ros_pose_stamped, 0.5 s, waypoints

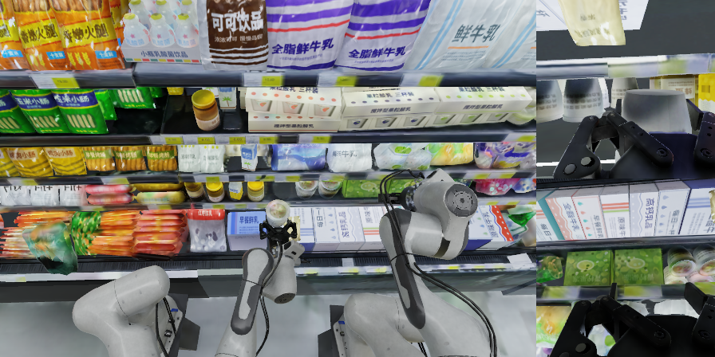R 350 -425 605, 48 -1 -88, -3 100 -2, 87. L 375 -47 347, 95 12 -27, -11 99 4, 79. Camera -134 -28 1462, 52 2 -85, 7 -100 2
right_pose: {position: {x: 0.3498, y: -0.4251, z: 0.6047}, orientation: {x: -0.017, y: 0.969, z: -0.008, w: 0.248}}
right_gripper: {position: 0.0870}
left_pose: {position: {x: 0.3753, y: -0.0466, z: 0.3474}, orientation: {x: -0.030, y: 0.797, z: 0.050, w: 0.601}}
left_gripper: {position: 0.0789}

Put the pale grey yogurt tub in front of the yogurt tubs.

right_pose: {position: {x: 0.3498, y: -0.4252, z: 0.6048}, orientation: {x: -0.017, y: 0.969, z: -0.008, w: 0.248}}
left_pose: {position: {x: 0.3884, y: -0.0638, z: 0.3374}, orientation: {x: -0.035, y: 0.792, z: 0.028, w: 0.609}}
left_gripper: {position: 0.0395}
